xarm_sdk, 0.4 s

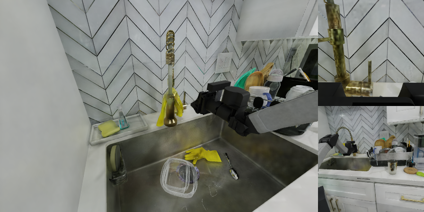R 522 458 340, 76 65 5, 65 -76 -2, 30. Camera -33 471 600, 86 27 -44, 28 -96 -5
arm.set_servo_cartesian([521.5, 457.9, 340.2, -21.7, -87.0, -117.6])
arm.set_gripper_position(348)

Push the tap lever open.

arm.set_servo_cartesian([538.1, 462.0, 363.2, -0.1, -82.2, -139.5])
arm.set_gripper_position(347)
